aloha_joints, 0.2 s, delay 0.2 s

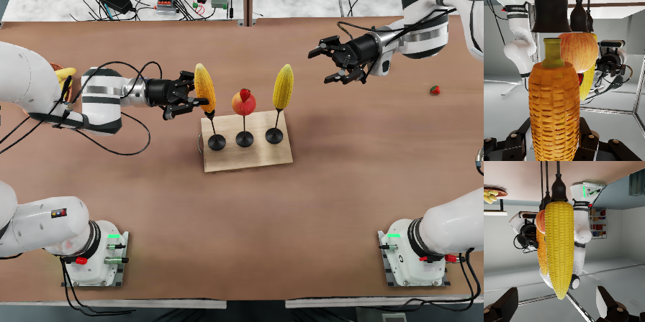R joints 4 13 4 -121 79 80 45, 431 -180 368, -40 92 -1, -92 -40 0, 89. L joints 13 8 -30 -142 -100 87 -31, 367 125 350, -15 -97 20, 99 -16 0, 53. Camera -102 16 1030, 36 2 -93, 0 -100 -2
[0.233, 0.144, -0.529, -2.485, -1.745, 1.512, -0.538, 0.59, 0.062, 0.226, 0.069, -2.107, 1.377, 1.390, 0.793, 1.00]

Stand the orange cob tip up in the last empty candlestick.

[0.230, 0.177, -0.527, -2.482, -1.736, 1.520, -0.512, 0.14, 0.062, 0.226, 0.069, -2.107, 1.377, 1.390, 0.793, 1.00]
